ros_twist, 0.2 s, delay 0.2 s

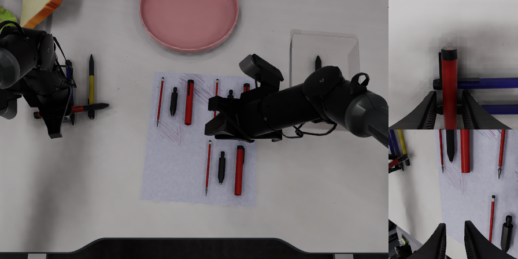R 310 -43 94, 4 69 -72, -6 -72 -69, 18. L 375 248 20, -2 1 -100, 99 16 -2, 24. Camera -2 -4 864, 37 0 -93, 1 -100 0

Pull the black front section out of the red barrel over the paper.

right_twist: {linear: {x: 0.000, y: 0.000, z: 0.000}, angular: {x: 0.00, y: 0.02, z: 0.00}}
right_gripper: {position: 0.028}
left_twist: {linear: {x: 0.000, y: 0.000, z: 0.000}, angular: {x: 0.00, y: 0.00, z: 0.00}}
left_gripper: {position: 0.000}
